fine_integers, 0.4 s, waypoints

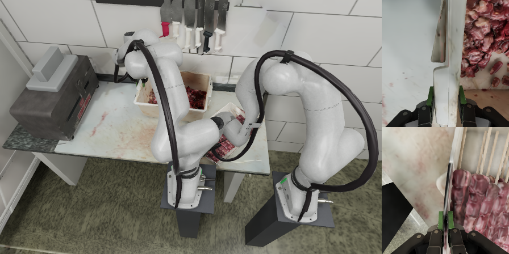R 190 184 53, 9 11 -99, 86 -51 2, 9. L 591 627 159, -9 0 -100, -1 -100 0, 36. Camera -441 196 1189, 58 6 -81, 11 -99 1
18993,18369,5312,-26780,-15271,-2019,880,59066,62720,15872,31345,-195,-1375,3617

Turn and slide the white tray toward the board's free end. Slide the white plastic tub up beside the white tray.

18636,13625,5425,-26126,-16806,-1890,0,55476,65583,15009,31364,1163,-1393,0
